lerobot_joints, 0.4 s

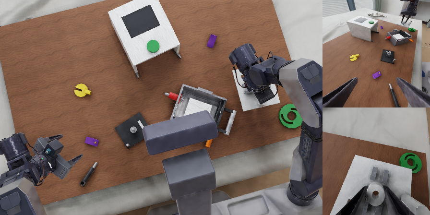R joints 13 98 -56 23 -23 89, 299 -320 119, 4 -26 -96, -98 -21 1, 30. L joints 12 79 -35 7 -41 63, 266 274 190, 27 -55 -79, -85 -52 7, 77. Camera 136 39 1342, 15 -4 -99, -28 -96 0
{"right_j1.pos": 13.3, "right_j2.pos": 98.4, "right_j3.pos": -55.5, "right_j4.pos": 22.7, "right_j5.pos": -23.1, "right_j6.pos": 88.7, "right_grip.pos": 32, "left_j1.pos": 11.9, "left_j2.pos": 78.9, "left_j3.pos": -34.6, "left_j4.pos": 7.0, "left_j5.pos": -41.4, "left_j6.pos": 63.0, "left_grip.pos": 82}

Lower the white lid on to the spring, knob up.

{"right_j1.pos": 25.6, "right_j2.pos": 94.0, "right_j3.pos": -53.1, "right_j4.pos": 23.7, "right_j5.pos": -27.5, "right_j6.pos": 81.6, "right_grip.pos": 0, "left_j1.pos": 11.9, "left_j2.pos": 78.9, "left_j3.pos": -34.6, "left_j4.pos": 7.0, "left_j5.pos": -41.4, "left_j6.pos": 63.0, "left_grip.pos": 82}
